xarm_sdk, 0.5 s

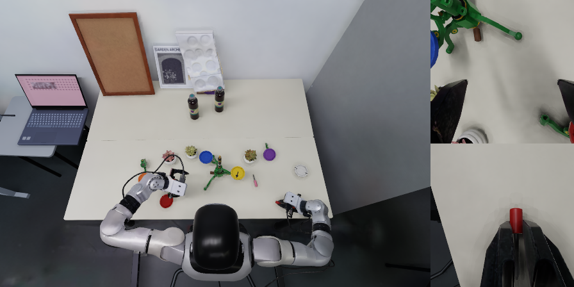R 198 -279 15, 23 66 -71, 94 -35 -2, 10. L 248 147 116, 18 -60 -78, -88 25 -40, 81. Camera -9 14 1030, 44 1 -90, 3 -100 1
right.set_servo_cartesian([198.0, -279.2, 15.0, -178.5, -44.4, 68.4])
right.set_gripper_position(103)
left.set_servo_cartesian([248.0, 147.0, 116.5, -152.6, -28.9, -120.0])
left.set_gripper_position(836)

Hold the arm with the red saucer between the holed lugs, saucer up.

right.set_servo_cartesian([197.1, -280.3, 13.0, -178.3, -44.3, 68.4])
right.set_gripper_position(1)
left.set_servo_cartesian([247.9, 146.9, 116.5, -152.6, -28.9, -120.0])
left.set_gripper_position(850)
